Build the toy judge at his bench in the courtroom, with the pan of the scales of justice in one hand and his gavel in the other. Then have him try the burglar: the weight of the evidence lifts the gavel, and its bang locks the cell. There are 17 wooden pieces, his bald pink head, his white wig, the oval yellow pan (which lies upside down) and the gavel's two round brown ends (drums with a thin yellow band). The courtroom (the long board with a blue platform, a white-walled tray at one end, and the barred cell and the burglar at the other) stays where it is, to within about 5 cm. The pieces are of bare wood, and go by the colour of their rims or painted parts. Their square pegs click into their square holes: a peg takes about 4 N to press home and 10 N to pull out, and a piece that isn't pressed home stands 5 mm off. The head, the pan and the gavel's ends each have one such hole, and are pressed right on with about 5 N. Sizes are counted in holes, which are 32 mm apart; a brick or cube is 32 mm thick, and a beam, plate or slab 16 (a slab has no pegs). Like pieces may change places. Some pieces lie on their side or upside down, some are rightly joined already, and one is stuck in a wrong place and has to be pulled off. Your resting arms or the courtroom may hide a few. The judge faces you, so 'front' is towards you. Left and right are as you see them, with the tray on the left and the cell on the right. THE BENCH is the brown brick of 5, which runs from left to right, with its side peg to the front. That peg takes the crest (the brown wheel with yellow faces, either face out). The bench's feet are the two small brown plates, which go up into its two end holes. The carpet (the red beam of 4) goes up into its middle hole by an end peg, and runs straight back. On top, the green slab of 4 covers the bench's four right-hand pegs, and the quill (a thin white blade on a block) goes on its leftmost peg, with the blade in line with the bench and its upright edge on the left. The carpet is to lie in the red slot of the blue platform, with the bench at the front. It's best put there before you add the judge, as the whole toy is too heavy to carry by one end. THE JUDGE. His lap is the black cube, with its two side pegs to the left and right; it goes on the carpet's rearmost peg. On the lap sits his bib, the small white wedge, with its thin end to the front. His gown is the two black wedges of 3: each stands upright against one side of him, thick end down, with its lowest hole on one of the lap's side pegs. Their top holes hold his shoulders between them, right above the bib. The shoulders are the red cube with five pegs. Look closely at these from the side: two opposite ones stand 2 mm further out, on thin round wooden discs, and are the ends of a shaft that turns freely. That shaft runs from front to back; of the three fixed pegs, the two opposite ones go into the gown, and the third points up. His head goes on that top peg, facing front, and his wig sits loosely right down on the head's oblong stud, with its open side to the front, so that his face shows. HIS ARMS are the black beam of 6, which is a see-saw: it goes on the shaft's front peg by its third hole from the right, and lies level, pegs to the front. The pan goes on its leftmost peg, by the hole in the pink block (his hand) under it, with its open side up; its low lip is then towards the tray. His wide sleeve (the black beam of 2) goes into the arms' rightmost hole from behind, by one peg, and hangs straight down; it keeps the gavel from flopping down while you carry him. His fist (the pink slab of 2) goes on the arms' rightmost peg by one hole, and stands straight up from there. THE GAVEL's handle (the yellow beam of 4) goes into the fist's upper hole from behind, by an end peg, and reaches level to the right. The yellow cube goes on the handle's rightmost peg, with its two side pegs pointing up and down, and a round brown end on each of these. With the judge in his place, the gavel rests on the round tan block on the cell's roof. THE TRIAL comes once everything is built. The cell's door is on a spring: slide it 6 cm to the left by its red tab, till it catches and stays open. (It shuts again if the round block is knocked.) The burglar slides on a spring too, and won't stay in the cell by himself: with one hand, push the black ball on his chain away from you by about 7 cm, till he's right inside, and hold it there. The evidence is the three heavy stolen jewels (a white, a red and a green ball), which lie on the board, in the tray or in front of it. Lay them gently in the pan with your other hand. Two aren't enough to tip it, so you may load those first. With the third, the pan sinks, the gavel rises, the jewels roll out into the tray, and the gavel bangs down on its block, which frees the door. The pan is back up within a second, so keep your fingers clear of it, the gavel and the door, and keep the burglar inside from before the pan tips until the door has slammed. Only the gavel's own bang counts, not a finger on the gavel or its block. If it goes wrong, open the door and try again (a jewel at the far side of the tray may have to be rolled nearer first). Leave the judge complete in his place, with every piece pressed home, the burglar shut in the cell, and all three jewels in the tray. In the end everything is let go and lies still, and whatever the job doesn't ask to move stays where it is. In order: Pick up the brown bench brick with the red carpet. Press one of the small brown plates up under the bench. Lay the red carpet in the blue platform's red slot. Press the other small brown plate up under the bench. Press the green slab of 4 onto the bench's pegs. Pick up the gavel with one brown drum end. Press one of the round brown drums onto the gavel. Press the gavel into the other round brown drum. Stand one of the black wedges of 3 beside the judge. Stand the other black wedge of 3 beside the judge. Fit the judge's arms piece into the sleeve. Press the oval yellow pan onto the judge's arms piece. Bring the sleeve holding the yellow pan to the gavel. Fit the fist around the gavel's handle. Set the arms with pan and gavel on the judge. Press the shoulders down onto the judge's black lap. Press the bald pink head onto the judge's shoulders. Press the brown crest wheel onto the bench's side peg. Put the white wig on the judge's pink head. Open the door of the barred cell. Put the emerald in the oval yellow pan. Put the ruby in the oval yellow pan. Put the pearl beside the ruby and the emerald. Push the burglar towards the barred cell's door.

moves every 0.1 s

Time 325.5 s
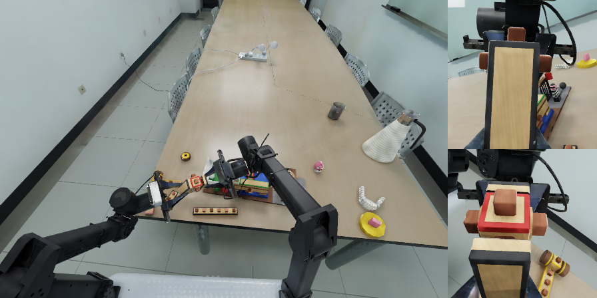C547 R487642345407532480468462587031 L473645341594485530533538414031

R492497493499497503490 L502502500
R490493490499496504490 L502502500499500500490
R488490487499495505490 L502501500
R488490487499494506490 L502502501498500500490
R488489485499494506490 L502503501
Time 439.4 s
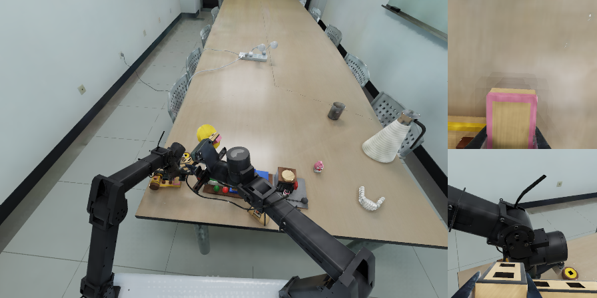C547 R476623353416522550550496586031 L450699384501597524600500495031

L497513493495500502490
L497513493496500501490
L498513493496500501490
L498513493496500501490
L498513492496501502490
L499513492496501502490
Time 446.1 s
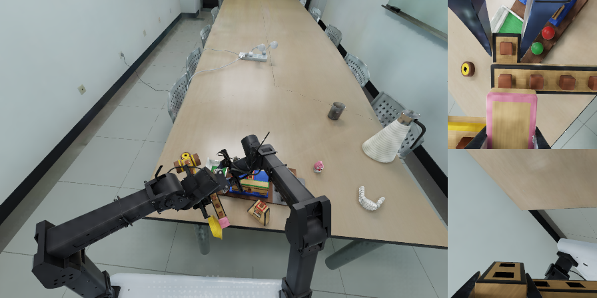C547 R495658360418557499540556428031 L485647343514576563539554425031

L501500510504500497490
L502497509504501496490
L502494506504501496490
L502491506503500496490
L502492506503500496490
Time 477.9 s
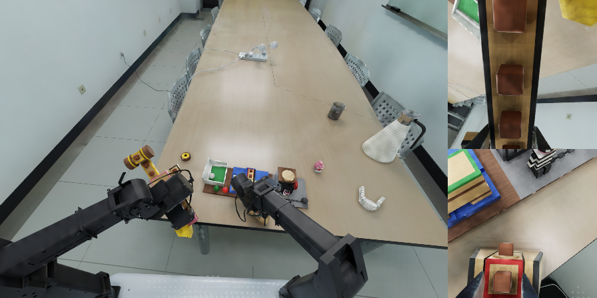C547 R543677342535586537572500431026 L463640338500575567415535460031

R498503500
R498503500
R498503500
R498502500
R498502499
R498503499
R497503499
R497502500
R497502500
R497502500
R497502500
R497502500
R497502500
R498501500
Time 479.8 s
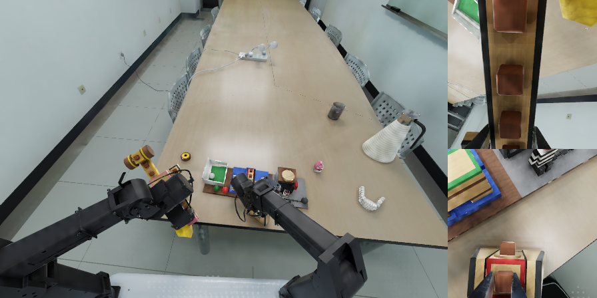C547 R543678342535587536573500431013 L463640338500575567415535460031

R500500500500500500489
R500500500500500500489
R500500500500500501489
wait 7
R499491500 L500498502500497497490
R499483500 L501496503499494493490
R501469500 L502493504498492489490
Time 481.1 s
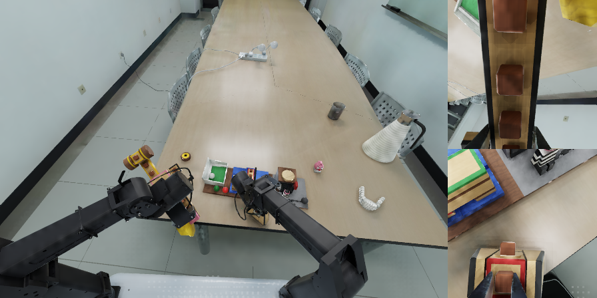C547 R542675342533588536573501431013 L463639339501575566419539457031

R502461500 L501492504498490487490
R503468499 L500494503498492490490
R499472506501501500490 L500495502498493491490
R494471513502501502490 L501494503497492490490
R491468519503500504490 L501493503497491488490
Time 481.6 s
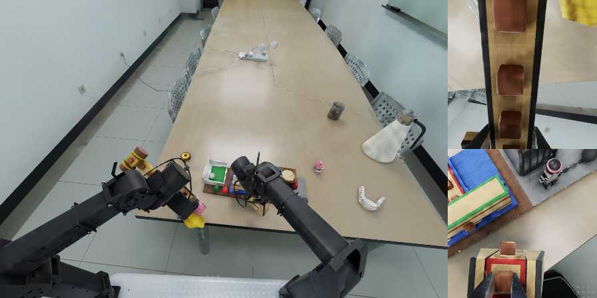C547 R539660346529588538572505431013 L464636341505576565432551447031

R491469520503500504490 L501493503497491488490
R490470521504500505490 L501493503497491488490
R490472521504500505490 L501493503497491488490
R489476524505499507490 L501494503497491487490
R488480528506499508490 L501495503497491487490
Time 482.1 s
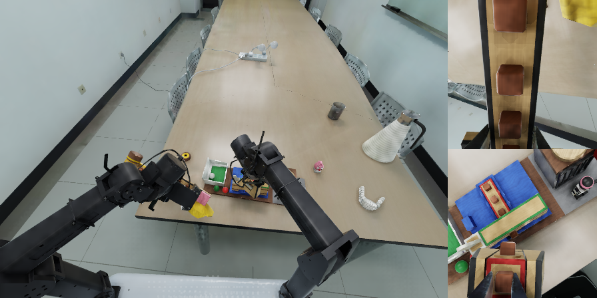C547 R534647357519588544571518432013 L464633343510577563451559436031

R486482530506499509490 L501495503497491488490
R483486533508498509490 L502496504497489486490
R480490534510498510490 L501498505496488485490
R484493527508498508490 L501499504497491488490
R483493508506499505490 L502500504497490487490
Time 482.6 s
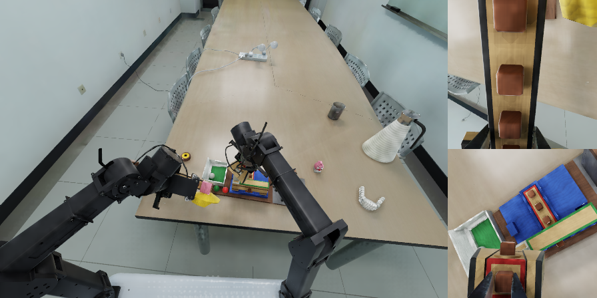C547 R527644369506586551569533436013 L464632345513577562471563428031

R482493491504500502490 L502501505496488484490
R482493485 L500505505495485482490
R488492487503502500490 L499507505495485482490
R498493494502503499490 L499509504495485482490
R502495498502502499490 L499510505495485482490
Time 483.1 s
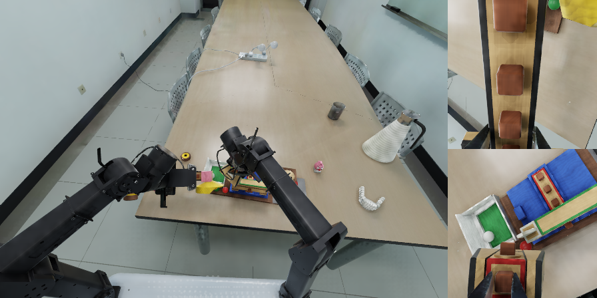C547 R519643364504585552570535438013 L462636347517578560505560420031

R504495501502502499490 L498513504495484482490
R503495502502502500490 L497515503495484482490
R503494502503502500490 L497518503495484483490
R503494502503502499490 L497519503495484483490
R502494502503502499490 L499519503495484482490
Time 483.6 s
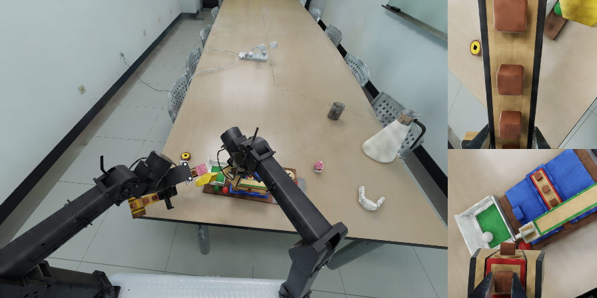C547 R519644364504585552570535437013 L459646348519579558538549421031

R502494502 L502518504496484481490
R502494502 L506515506497485480490
R502494502 L509513507498485480490
R502495502 L512510508499485480490
R502494502 L514508509499486479490
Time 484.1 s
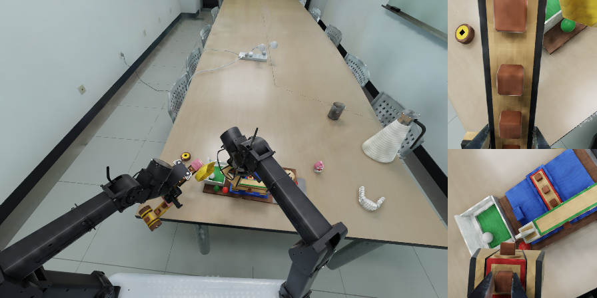C547 R519643364505585552570535437013 L460655351523577560566533433031

R502494502 L517506509500487478490
R502495502 L519504510500487478490
R502494502 L522501510501488477490
R502494502 L525500511501488477490
R502494502 L527499510501490476490
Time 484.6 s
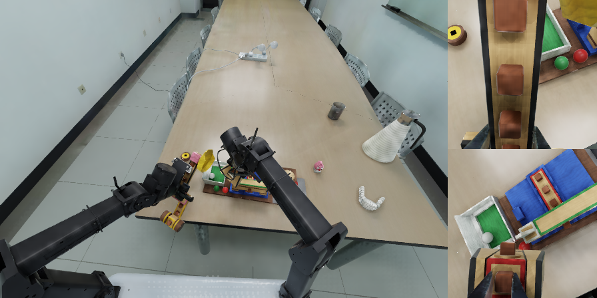C547 R519643364505585552570535437013 L466659355530569566584513448031

R502494502 L528497509501490476490
R502495502 L529494509501491476490
R502494502 L530493509501492475490
R502494502 L530491508501492475490
R502495502 L531489506501493474490
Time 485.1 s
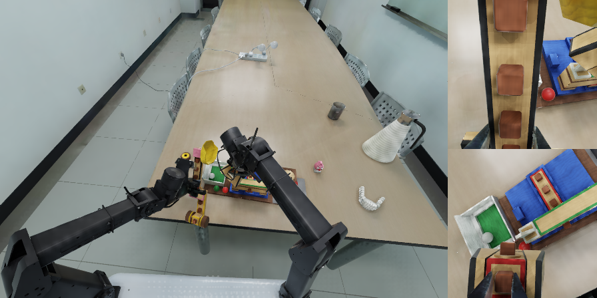C547 R519643364505585552570535437013 L479659359541556572591482462031

R502495502 L532486505501494474490
R502494502 L531485504501494474490
R502494502 L531485503501495474490
R502494502 L530484501500496474490
R502495502 L528483500500496474490
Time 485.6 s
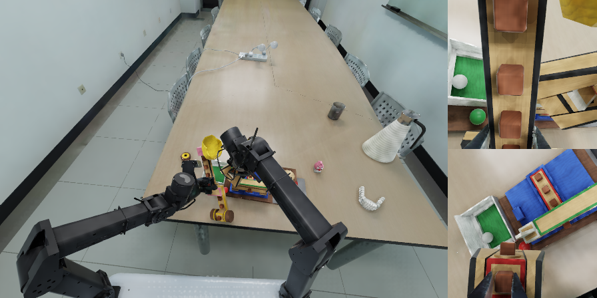C547 R519643364505585553569535437013 L492657360551541576583452471031

R502495502 L527482498499497474490
R502495502 L525483497499498476490
R501495502 L522484496499499477490
R501496502 L519485496499499479490
R501496501 L518484496499500480490
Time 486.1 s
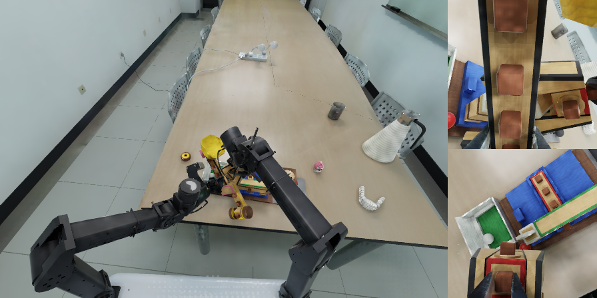C547 R520643364505585553569535437013 L502654358557528577567430476031

R501496501 L517484495499500480490
R501496501 L516485494499500481490
R502496501 L515485494498501481490
R502496502 L513485494499501483490
R502496502 L509487496500501487490
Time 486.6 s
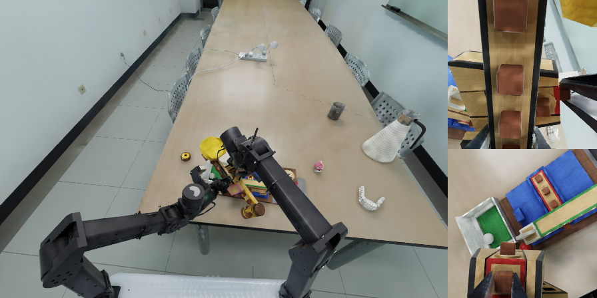C547 R520643364505585553569535437013 L508652356561518577551416480031

R502496501 L508488496500502488490
R502496501 L508488495499502488490
R502496502 L509487494499502488490
R502496502 L507488495500502490490
R502496501 L506489496500502490490
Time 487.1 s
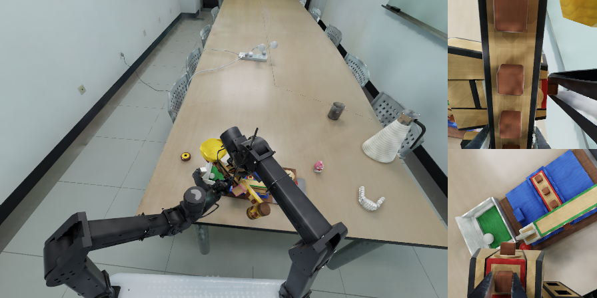C547 R520643364505585553569535437013 L510650355563513577541411482031

R502496501 L507489495500502489490
R502496502 L506489496501501491490
R502496501 L504489497501502493490
R502496501 L502490499501501495490
R502496502 L502490498501502496490
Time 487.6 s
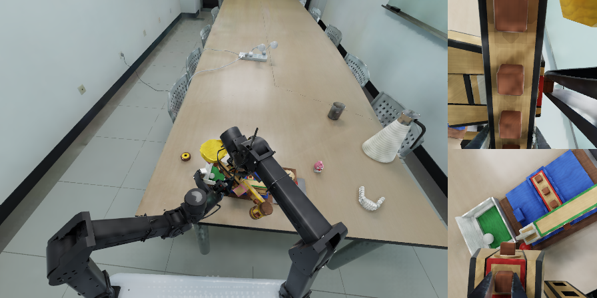C547 R520643364505585553569535437013 L511650354563511577537409483031

R502496502 L502491498501502496490
R502496501 L502491498501502496490
R502496501 L502491498501502496490
R502496501 L502491498502502496490
R502496501 L502491498502502496490
R502496502 L502492498501502497490
R501497501 L502493498501502497490
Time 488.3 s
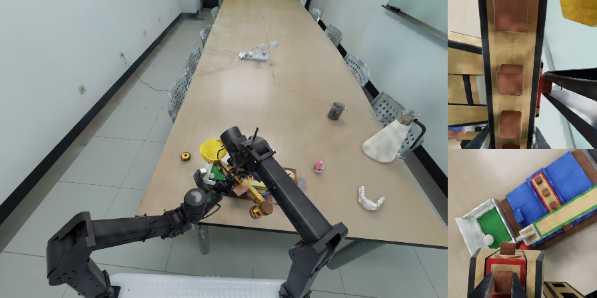C547 R520643364506584553569535437013 L511649354563509577535408482031

R500498501 L502494498501502497490
R500498501 L502493498501502497490
R500498501 L502493498501502497490
L502493498501502497490
L502493498501502498490
R500498501 L502493498501502498490
R500498501 L501494498
L501494499
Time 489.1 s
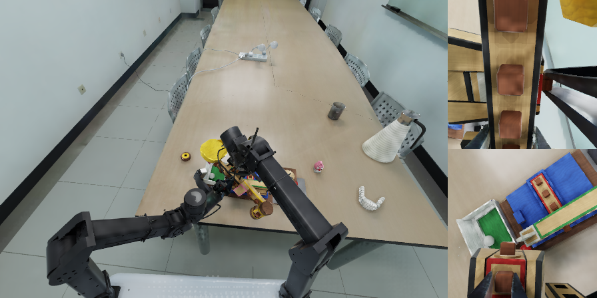C547 R520642364506584554569536437013 L512649354564509576535408482031

L501494499
L501494499
L501494499
L501494499
L501495499
L500495499
L500496500
L500496500
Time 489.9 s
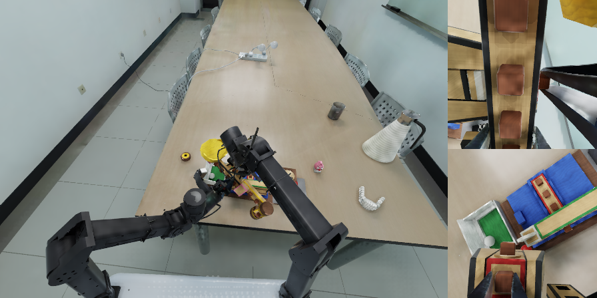C547 R520642364506584554569536437013 L512649354565509576534408481031

L500497500
L500497500
L500497500
L500497500
L500497500
L500498500
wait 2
R499502500499499501490
R498503500499499502490
R498504499
R497505499
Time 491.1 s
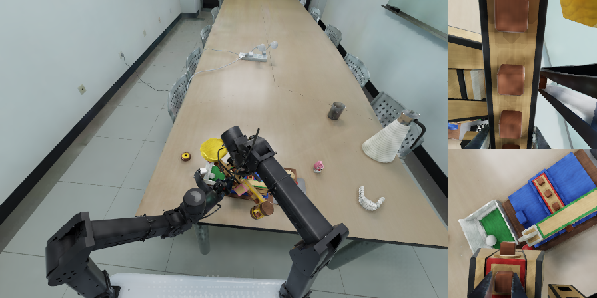C547 R520642365505584555569537437013 L512648354565508576534408481031

R498505499499499502490
R498504499
R497503498
R497503497
R496503496
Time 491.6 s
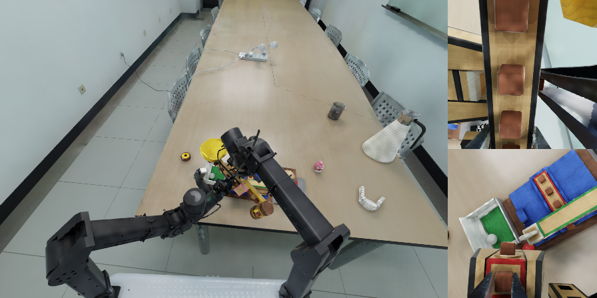C547 R519643364504584555568538438013 L512648354565508576534408481031

R496503497
R498502497
R499501497
R499503497
R500505496
R499505497
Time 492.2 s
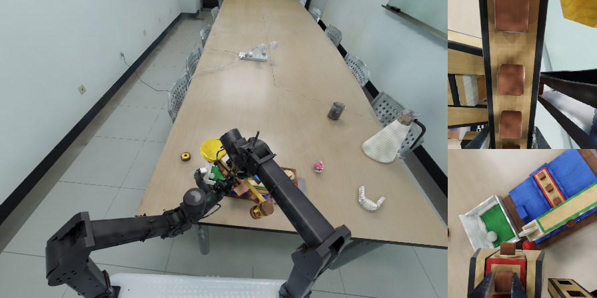C547 R518643363503584554568538438013 L512648354565508576534408481031

R496505500
R496502501
R496500501
R499500499
R501501496
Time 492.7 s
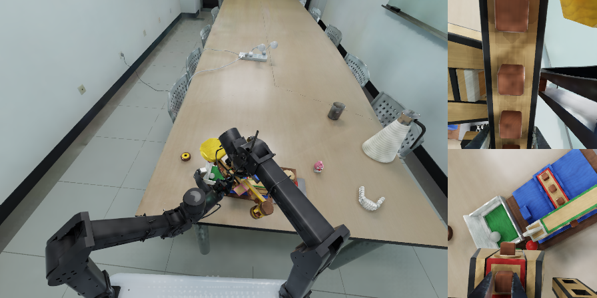C547 R518642363503583556568539438013 L512648354565508576533408481031

R502505495
R501508495
R498508497
R495506500
R495503501
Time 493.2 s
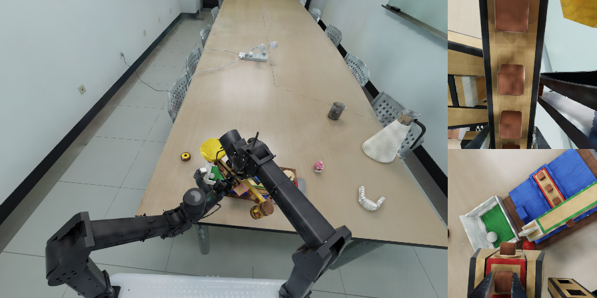C547 R518643363504583555568538438013 L512648354565508576533408481031

R494501501
R497502499
R500504496497499500490
R494506491495497502490
R489507487494496503490 L501501500
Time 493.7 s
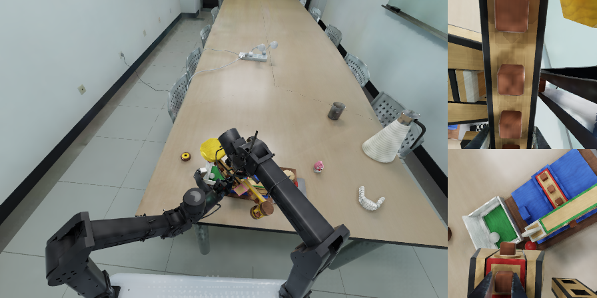C547 R518642363504583556568539438013 L512648354565508576533408481031

R487507487494495504490
R484508485493494505490
R481508483492493506490 L501501501
R479509482492492506490 L500501502
R477509480491491507490 L500501502
